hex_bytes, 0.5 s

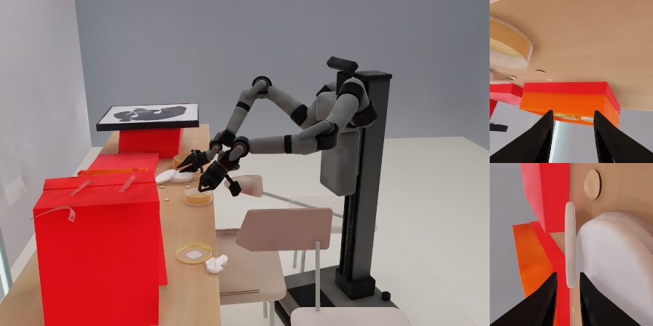R -288 750 1978, -91 40 -11, 39 92 4, 19. L -152 672 1591, -58 74 33, -33 16 -93, 35. Camera 804, 0 34 94, 100 0 0

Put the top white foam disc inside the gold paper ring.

81C8028EF8078097FCC4E800800800800800800991
